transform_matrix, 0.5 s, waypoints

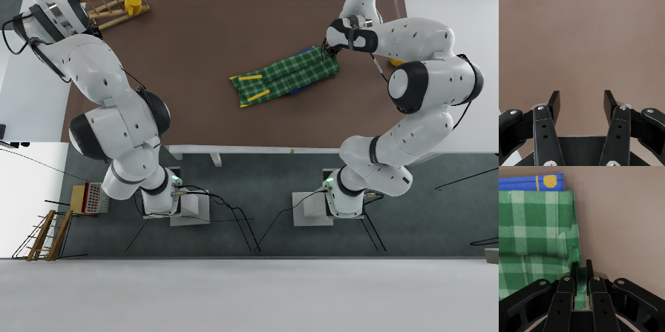R 559 -359 60, 5 1 -100, 44 -90 1, 12. L 411 577 230, -1 0 -100, 98 -21 -1, 51. Camera -237 15 1139, 25 0 -97, 1 -100 0
right matrix: 0.895 0.444 0.046 0.559 0.444 -0.896 0.007 -0.359 0.044 0.014 -0.999 0.060; gripper: 0.012
left matrix: 0.210 0.978 -0.006 0.411 0.978 -0.210 0.004 0.577 0.002 -0.006 -1.000 0.230; gripper: 0.051

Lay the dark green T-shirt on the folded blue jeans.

right matrix: 0.890 0.457 0.003 0.549 0.457 -0.890 -0.002 -0.351 0.002 0.003 -1.000 0.037; gripper: 0.000
left matrix: 0.210 0.978 -0.005 0.411 0.978 -0.210 0.003 0.577 0.002 -0.006 -1.000 0.230
